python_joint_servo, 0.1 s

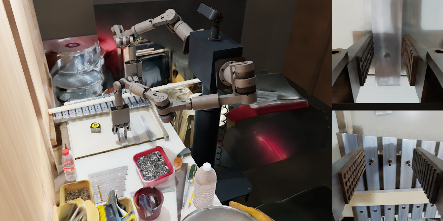R joints -37 61 54 -118 75 114 -8, 328 -250 162, -1 -1 -100, 100 -1 -1, 49. L joints 5 107 -20 -39 -77 82 20, 475 -1 40, 0 0 -100, -100 -4 0, 29. Camera 693 1300 1103, -28 -78 -56, -94 34 0
right.servo_j([-0.652, 1.071, 0.946, -2.068, 1.304, 1.989, -0.134])
right.gripper.move(0.049)
left.servo_j([0.081, 1.869, -0.353, -0.683, -1.347, 1.435, 0.353])
left.gripper.move(0.029)

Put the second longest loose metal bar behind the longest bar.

right.servo_j([-0.647, 1.082, 0.940, -2.065, 1.299, 1.992, -0.133])
right.gripper.move(0.050)
left.servo_j([0.089, 1.898, -0.338, -0.637, -1.348, 1.411, 0.416])
left.gripper.move(0.000)
